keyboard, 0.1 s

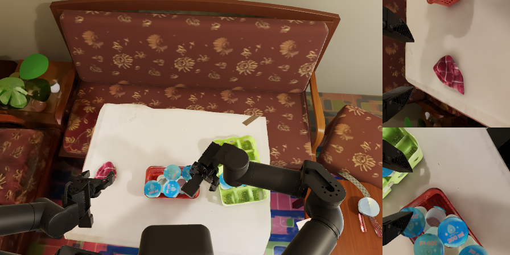R 41 1098 307, -5 100 -6, -80 -1 60, 75. L -359 1078 336, 1 77 64, -100 -1 2, 85. Camera 1220, 0 90 45, 100 0 0

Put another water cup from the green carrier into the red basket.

R> d17 w2 i1 x1
